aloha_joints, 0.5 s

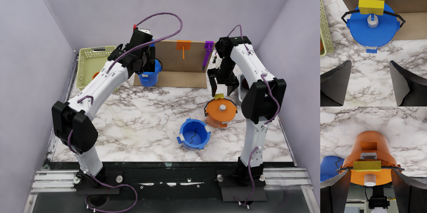R joints 8 124 118 -87 0 4, 364 -247 141, -7 0 -100, 7 -100 0, 68. L joints -29 103 100 -40 -18 -17, 438 114 249, 76 -5 -65, -7 -100 -1, 66. Camera -109 44 852, 49 -1 -87, -1 -100 0
[-0.511, 1.794, 1.745, -0.704, -0.319, -0.297, 0.74, 0.140, 2.165, 2.057, -1.526, -0.001, 0.076, 0.77]

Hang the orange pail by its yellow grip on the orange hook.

[-0.511, 1.794, 1.745, -0.704, -0.319, -0.297, 0.74, 0.148, 2.205, 2.058, -1.521, -0.005, 0.072, 0.77]
